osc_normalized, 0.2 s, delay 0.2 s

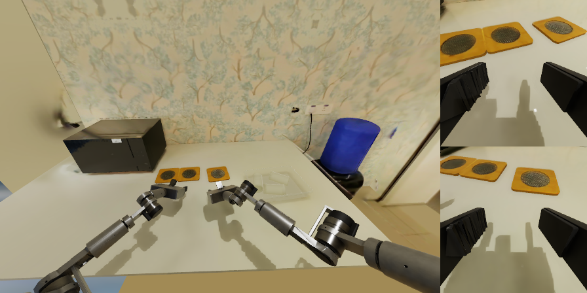R 684 30 62, 74 29 -60, 36 -93 0, 72. L 705 249 62, 78 -18 -60, -23 -97 0, 72. Base. Head 0 30. Camera 78 -1 701, 86 1 -50, 1 -100 -1

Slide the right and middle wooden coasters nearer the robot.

[0.000, 0.000, 0.000, 0.000, 0.000, 0.000, -0.99, 0.000, 0.000, 0.000, 0.000, 0.000, 0.000, -1.00, 0.062, -0.007, 0.004, 0.000, 0.000]
